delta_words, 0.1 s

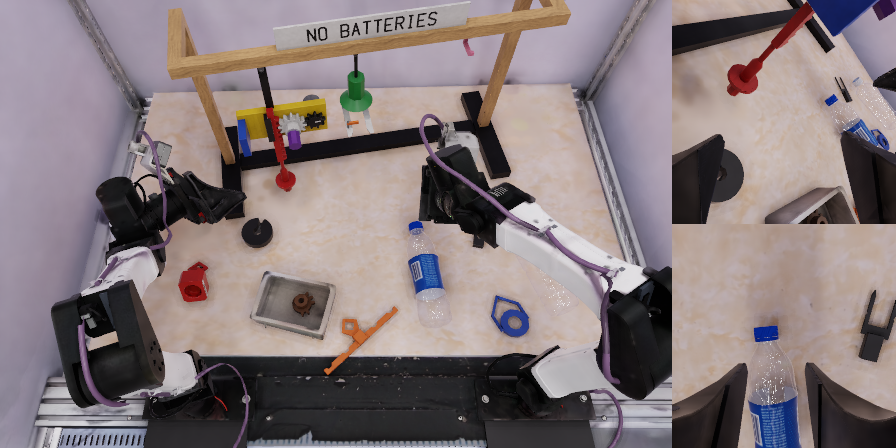R 163 809 488, -7 72 69, 100 8 1, 42. L -235 771 504, 72 11 69, 59 -62 -52, 86. Camera 960, -3 87 49, 100 4 0

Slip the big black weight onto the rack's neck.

R right 38 down 22 near 10 tipnear 11 cw 4 open 1 L right 4 down 31 near 9 tipaway 10 cw 3 tipleft 11
